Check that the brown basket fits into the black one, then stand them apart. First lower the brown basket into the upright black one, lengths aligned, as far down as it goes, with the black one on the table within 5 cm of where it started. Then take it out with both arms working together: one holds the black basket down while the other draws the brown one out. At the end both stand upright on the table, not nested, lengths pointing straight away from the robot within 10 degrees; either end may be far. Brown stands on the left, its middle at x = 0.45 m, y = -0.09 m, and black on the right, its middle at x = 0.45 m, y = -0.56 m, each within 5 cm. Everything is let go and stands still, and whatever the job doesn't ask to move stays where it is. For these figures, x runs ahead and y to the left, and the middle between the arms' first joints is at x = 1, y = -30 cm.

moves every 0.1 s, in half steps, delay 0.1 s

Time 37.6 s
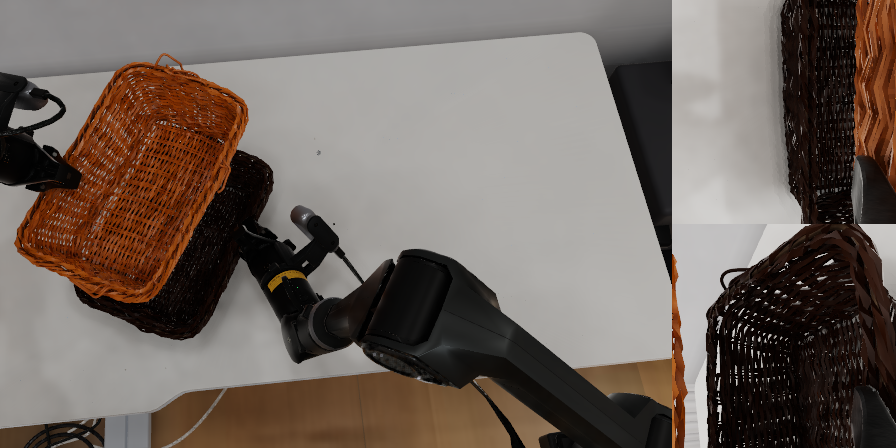C568 R470719335457544579548585478013 L418686337538591517588470463013

R497470506 L508490499
R495470508504504504490 L504496500
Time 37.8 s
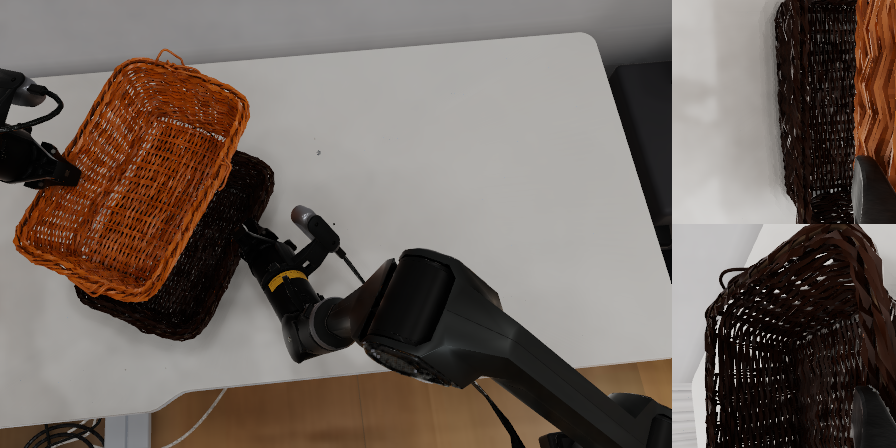C568 R470719334457545578548585478013 L418684337539591517588470463013

R495470508504504504490
R495470508504504504490
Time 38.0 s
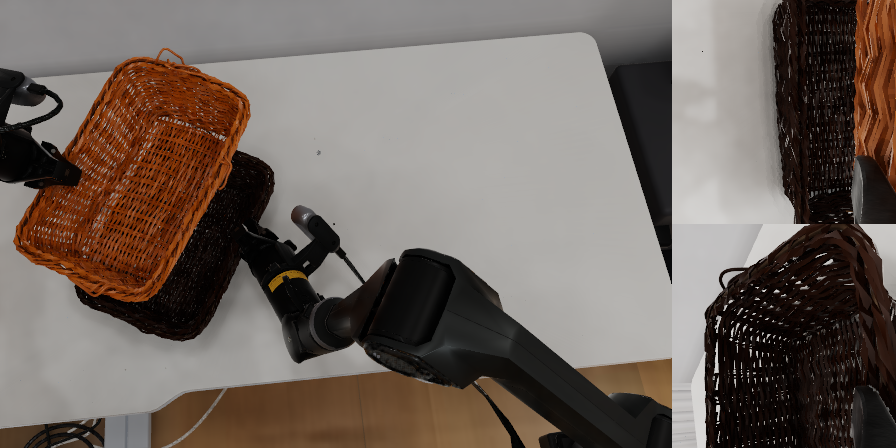C568 R470719334457545578549584477013 L419683337539590517587469463013

R495472508503502506490
R495474508503502506490
